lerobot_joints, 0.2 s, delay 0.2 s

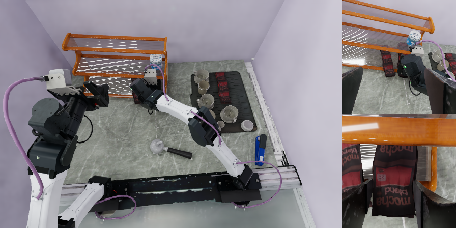R joints 48 145 126 -26 43 34, 490 81 91, 85 -9 -52, -10 -100 0, 58. L joints -14 51 79 -33 -5 -13, 276 245 442, 99 -15 -8, -13 -96 24, 88. Camera -100 17 957, 45 -3 -89, -7 -100 0
{"right_j1.pos": 47.6, "right_j2.pos": 144.7, "right_j3.pos": 126.2, "right_j4.pos": -26.4, "right_j5.pos": 43.2, "right_j6.pos": 33.5, "right_grip.pos": 66, "left_j1.pos": -14.2, "left_j2.pos": 51.1, "left_j3.pos": 78.8, "left_j4.pos": -32.8, "left_j5.pos": -5.1, "left_j6.pos": -13.5, "left_grip.pos": 100}

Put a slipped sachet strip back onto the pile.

{"right_j1.pos": 47.9, "right_j2.pos": 143.4, "right_j3.pos": 125.9, "right_j4.pos": -27.4, "right_j5.pos": 43.6, "right_j6.pos": 33.6, "right_grip.pos": 89, "left_j1.pos": -14.2, "left_j2.pos": 51.1, "left_j3.pos": 78.8, "left_j4.pos": -32.8, "left_j5.pos": -5.1, "left_j6.pos": -13.5, "left_grip.pos": 100}
